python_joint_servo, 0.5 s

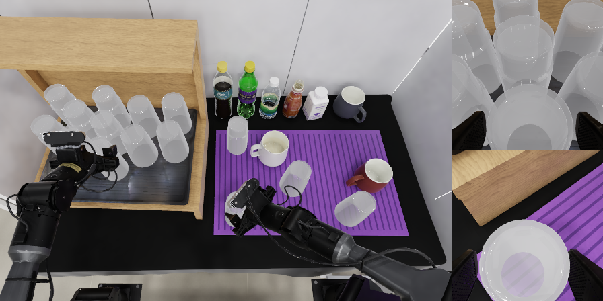R joints 49 76 -44 -3 20 3, 222 -35 132, 44 52 -74, 77 -64 0, 69. L joints -1 61 -57 -1 38 2, 326 307 248, 76 -1 -65, -1 -100 0, 70. Camera -1 -5 865, 46 0 -89, -1 -100 -1
right.servo_j([0.862, 1.326, -0.760, -0.060, 0.350, 0.061])
right.gripper.move(0.069)
left.servo_j([-0.011, 1.072, -0.991, -0.023, 0.669, 0.036])
left.gripper.move(0.070)

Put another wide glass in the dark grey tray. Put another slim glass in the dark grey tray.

right.servo_j([0.820, 1.119, -0.766, -0.013, 0.553, 0.010])
right.gripper.move(0.070)
left.servo_j([-0.110, 0.916, -1.051, -0.013, 0.887, 0.031])
